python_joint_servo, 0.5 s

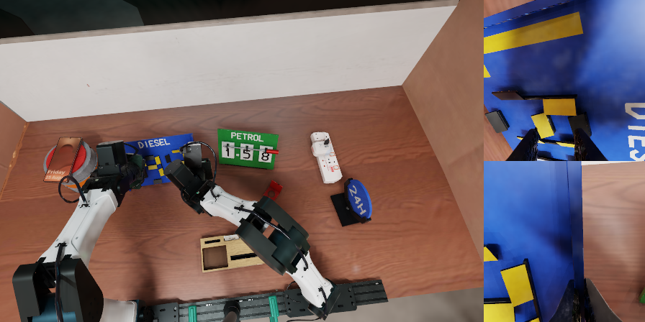R joints 46 125 84 3 36 25, 464 78 101, 87 3 -50, 4 -100 0, 5. L joints -1 96 66 -21 -1 -77, 440 257 133, 63 3 -77, 76 -23 61, 22. Camera 49 -50 878, 45 -3 -89, -10 -99 -2
right.servo_j([0.803, 2.182, 1.463, 0.052, 0.634, 0.444])
right.gripper.move(0.005)
left.servo_j([-0.020, 1.669, 1.146, -0.359, -0.011, -1.345])
left.gripper.move(0.022)

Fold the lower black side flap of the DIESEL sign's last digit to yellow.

right.servo_j([0.807, 2.169, 1.458, 0.043, 0.644, 0.454])
right.gripper.move(0.024)
left.servo_j([0.070, 1.593, 1.005, -0.161, 0.067, -0.807])
left.gripper.move(0.021)
